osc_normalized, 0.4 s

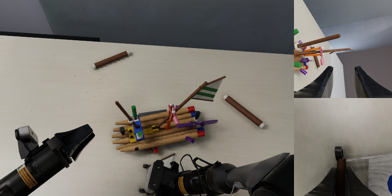R 135 -32 16, -2 63 -77, 96 -19 -18, 11. L 197 130 255, 75 -66 -4, -9 -16 98, 26. Camera -8 -31 734, 55 6 -83, 10 -99 0

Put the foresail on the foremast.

[0.037, -0.013, 0.197, 0.016, -0.065, -0.010, 1.00, 0.000, 0.000, 0.000, 0.000, 0.000, 0.000, 0.45]
